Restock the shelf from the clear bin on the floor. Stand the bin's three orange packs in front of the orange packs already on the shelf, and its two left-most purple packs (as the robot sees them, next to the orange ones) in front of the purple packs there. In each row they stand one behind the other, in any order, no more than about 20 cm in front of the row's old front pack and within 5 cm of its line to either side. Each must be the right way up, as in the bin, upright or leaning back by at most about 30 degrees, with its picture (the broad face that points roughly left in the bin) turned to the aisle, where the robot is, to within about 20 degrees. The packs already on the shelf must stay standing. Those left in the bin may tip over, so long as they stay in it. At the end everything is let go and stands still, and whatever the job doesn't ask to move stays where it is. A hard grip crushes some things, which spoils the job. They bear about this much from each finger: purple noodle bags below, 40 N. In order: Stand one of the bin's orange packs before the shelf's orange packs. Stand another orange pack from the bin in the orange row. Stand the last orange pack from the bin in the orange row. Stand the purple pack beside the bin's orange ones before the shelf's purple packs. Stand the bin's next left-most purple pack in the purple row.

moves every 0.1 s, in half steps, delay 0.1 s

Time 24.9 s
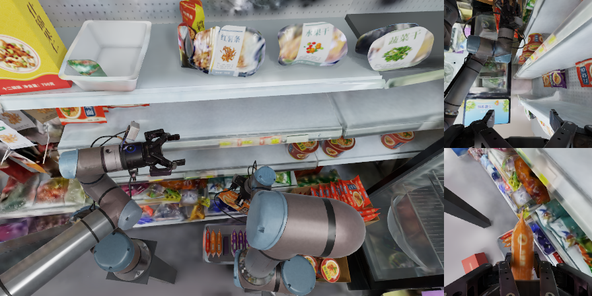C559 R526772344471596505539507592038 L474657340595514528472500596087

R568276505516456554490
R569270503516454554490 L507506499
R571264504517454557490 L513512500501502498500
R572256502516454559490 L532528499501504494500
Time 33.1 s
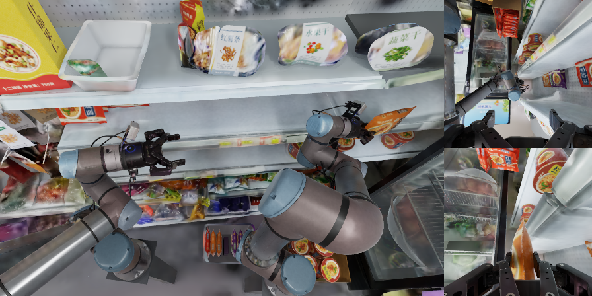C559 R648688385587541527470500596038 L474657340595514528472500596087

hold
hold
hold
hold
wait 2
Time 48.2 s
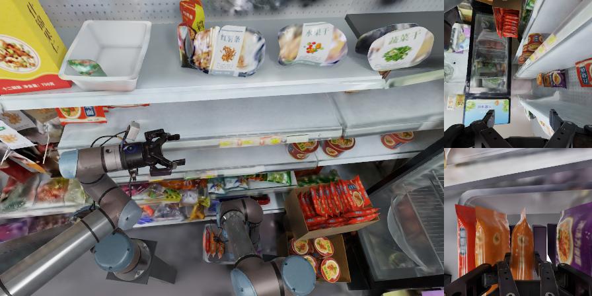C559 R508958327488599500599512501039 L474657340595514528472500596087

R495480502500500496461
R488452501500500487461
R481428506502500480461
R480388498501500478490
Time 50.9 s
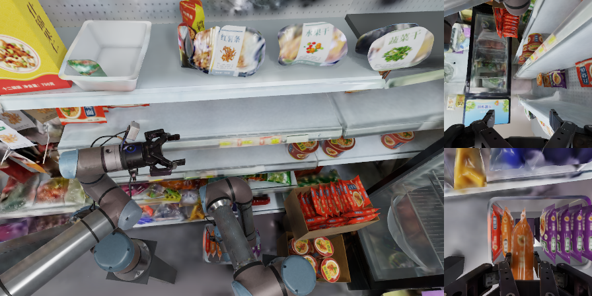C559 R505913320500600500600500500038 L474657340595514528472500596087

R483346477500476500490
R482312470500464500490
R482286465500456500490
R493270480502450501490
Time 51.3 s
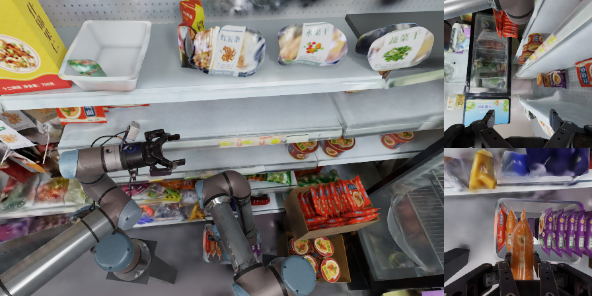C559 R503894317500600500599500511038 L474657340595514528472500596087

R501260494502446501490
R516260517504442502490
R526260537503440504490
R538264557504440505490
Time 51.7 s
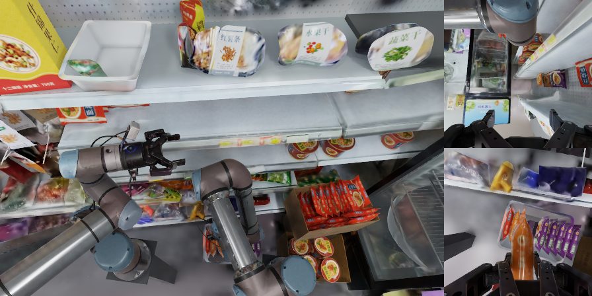C559 R503865318500600501594500534038 L474657340595514528472500596087

R545268568504440505490
R552270576504440505490
R556274582506440506490
R557274583506440506490
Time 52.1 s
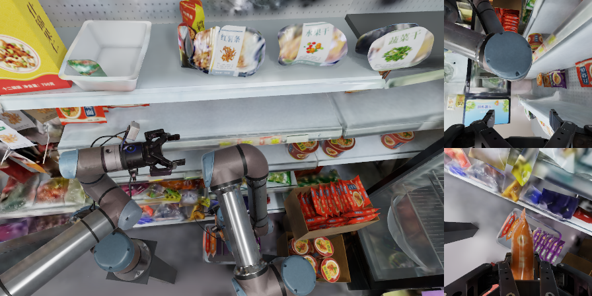C559 R509837327497600503583501556038 L474657340595514528472500596087

R558274582508440507490
R559274575508440511490
R562272570510442515490
R564270558510442524490
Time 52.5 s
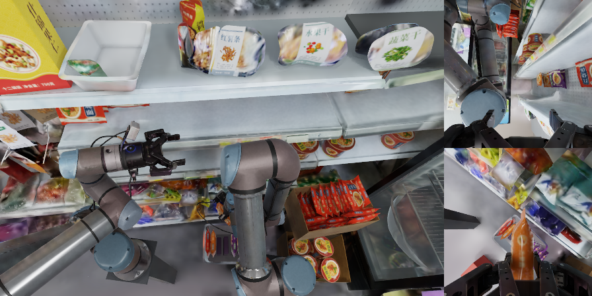C559 R515810337493600505566501575038 L474657340595514528472500596087

R568268546513444530490
R569268533513446539490
R570270522515450544490
R568276514515452549490
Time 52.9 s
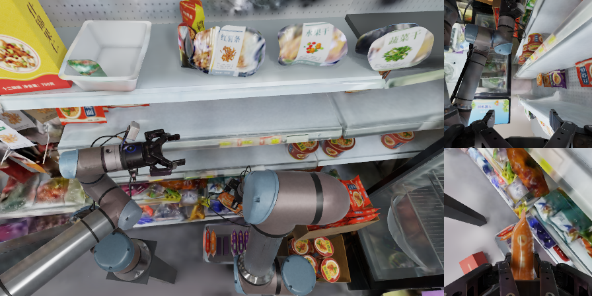C559 R523782343479598506546505588038 L474657340595514528472500596087

R568280509515454551490
R566280508515456551490
R565280506515456551490
R567274507516456554490 L507504499501502498500
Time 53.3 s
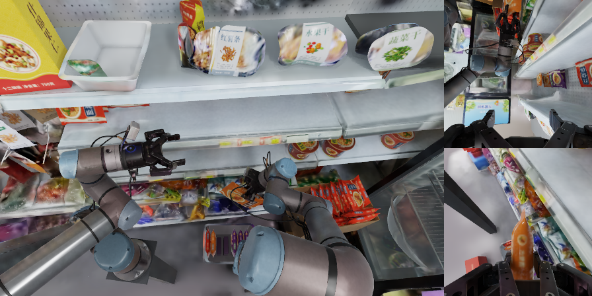C559 R532756345458591504527508596038 L474657340595514528472500596087

R568268505515456556490 L513510500
R568262505516456559490 L532528499501504494500
R568258505516456559490 L549544502502506492500
R562254506514460558490 L574566501502510488500
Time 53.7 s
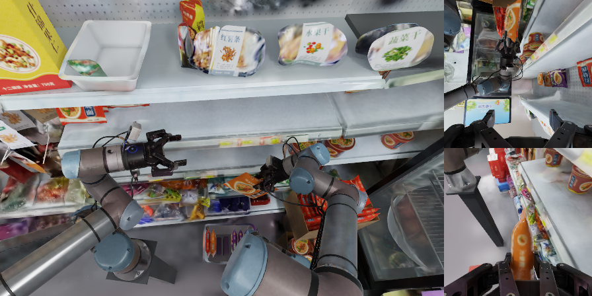C559 R540729346438578499506506600038 L476659340596512527473500596087

R556252505512462559490 L592582502503512486500
R541258504507472554490 L608594502502514483500
R529264502504478552490 L618604500503514481500
R515292501501486544490 L632610501504514480500
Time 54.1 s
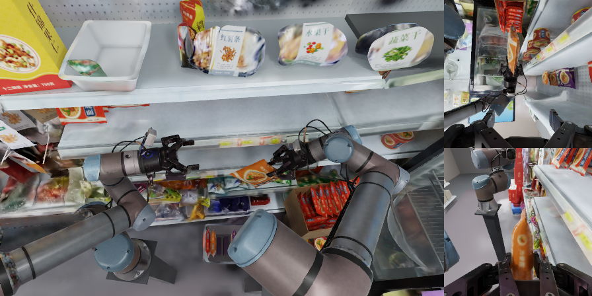C559 R546700346422562491490502599038 L488668340597506522478500598087

R509318500500492538490 L643614500504516480500
R504362500498496529490 L664600504503514481490
R502396501498498521490 L683586510502512483490
R502434501500498513490 L679556513501508489481
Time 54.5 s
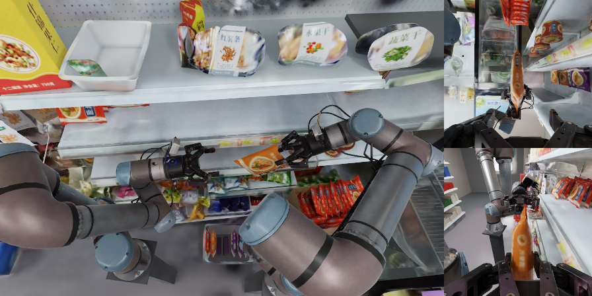C559 R547679346414550488486500599038 L506681341599498516484500599087

R501462503500500509490 L671534515501504494481
R501480503 L637518512500502496487
R501490503 L605508511501502498489
R504496502 L565502506501500498460
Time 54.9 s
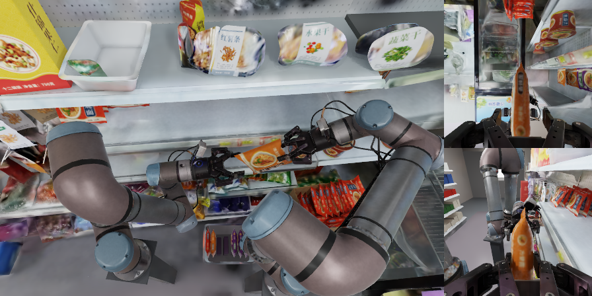C559 R547674346413547488486500599038 L525685343599495514486500599067

R505498503 L534500505500500500460
R505500503 L515502501500500500460
L506502501500500500460
L502502501500500500460
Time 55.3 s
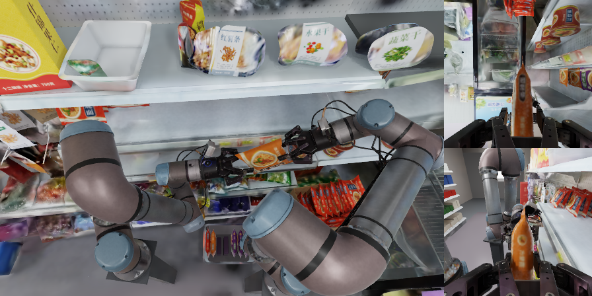C559 R547674346413547488486500599038 L529685344599495514486500599039

L501500498500500500460
L501500498500500500461
L501500498500500500461
R500500500500500500523
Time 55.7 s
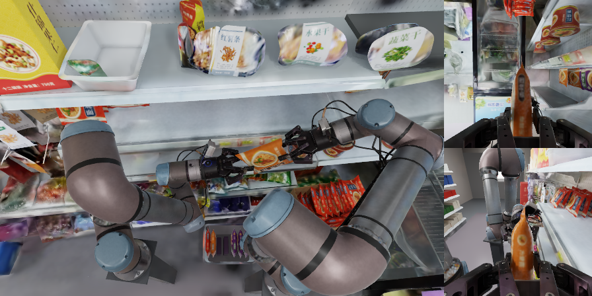C559 R548674346412547488486500599038 L529685344599495514486500599038

R502500501500500500523
R500494500501500494523
R497490501502500488523
R492476498504500468522
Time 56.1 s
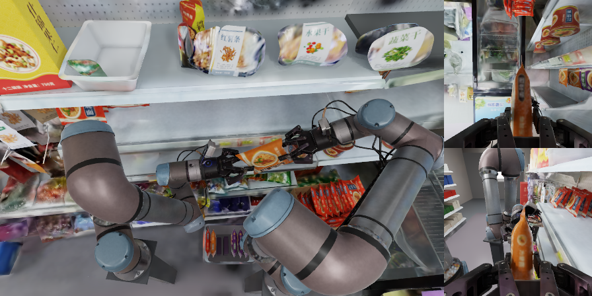C559 R548674347413547488486500599055 L529685343599495514486500599038

R486464497505498453506
R478446495509498428500
R472432494513498409500
R455440491517500389500
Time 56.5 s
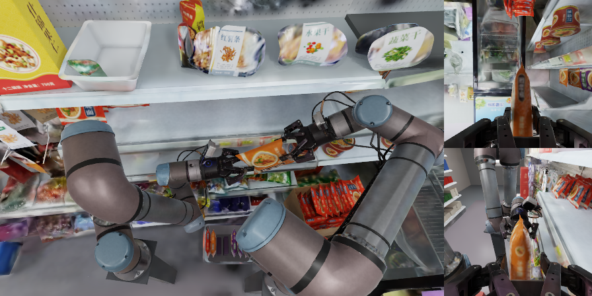C559 R546670347425566489485501599061 L529685343599495514486500599038

R442452489519500376500
R429474489521502373500
R422488489524502372500
R424520493523502394500
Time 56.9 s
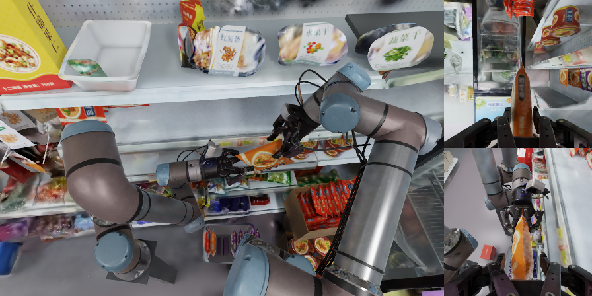C559 R539666345468594492484503599061 L529685343599495514486500599038

R428546495521502416500
R447554497516502445489
R465556497511502467489
R480538498506500481460
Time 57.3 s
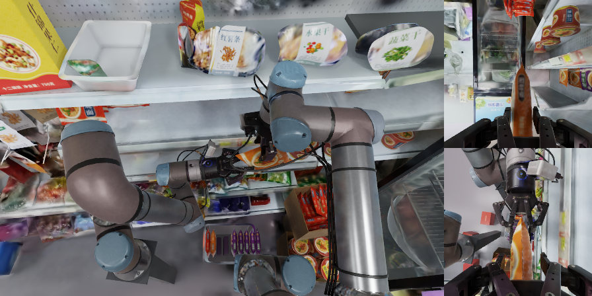C559 R531671344500600499486501599061 L529685343599495514486500599038

R490518497503500490460
R495508497503500495460
R498502499501500498460
R498500499501500498460
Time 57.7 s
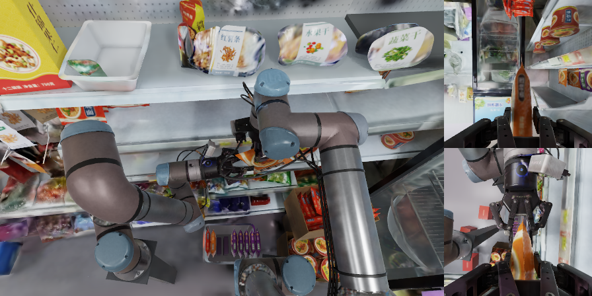C559 R530673344504600501486500599039 L529685344599495515485500599038

R500500500500500500461
R500500500500500500462
R500500500500500500462
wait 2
L501498498500502500540
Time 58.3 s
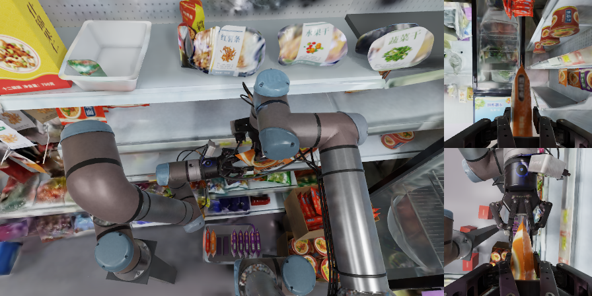C559 R530673344504600501486500599038 L529685344599495515485500599038

R502502501 L501498498500502500540
R512504502500498496490 L491500495500502500540
R523506503501498494490 L481500494500502500540
R553514508502498483490 L446502491500500500540
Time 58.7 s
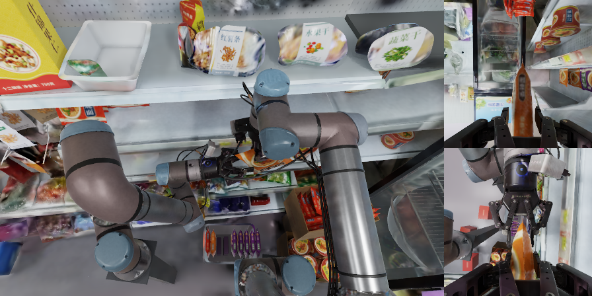C559 R530673344505600501486500599038 L529685343599495514486500599061

R577520512504496475490 L415506488500500500525
R618530518508494461490 L373494483499498502510
R651538523509492450490 L336482480500496504509
R684542534513490439490 L323452482497492510500
